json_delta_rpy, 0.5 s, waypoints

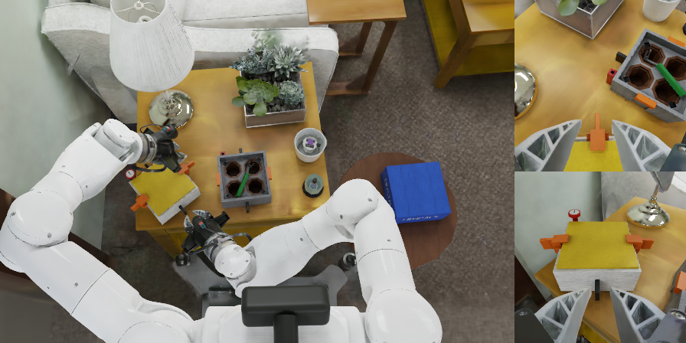R 344 206 133, 65 49 -58, 60 -80 0, 26. L 521 239 188, 30 -41 -86, -80 -60 0, 30. Camera -11 26 1423, 35 0 -94, -4 -100 -1

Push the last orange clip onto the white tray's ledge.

{"done": true}
